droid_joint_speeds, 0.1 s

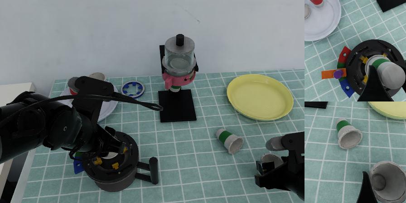R joints 28 94 -22 41 -26 -24, 308 -194 58, 71 12 -70, 17 -99 0, 51. L joints -25 87 -48 3 28 -6, 324 172 144, 48 -20 -85, -38 -93 1, 35. Camera 17 49 586, 68 4 -73, 1 -100 -4

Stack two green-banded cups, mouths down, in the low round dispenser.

[0.00, 0.00, 0.00, 0.00, 0.00, 0.00, 0.57, 0.00, 0.00, 0.00, 0.01, 0.01, -0.01, 0.77]
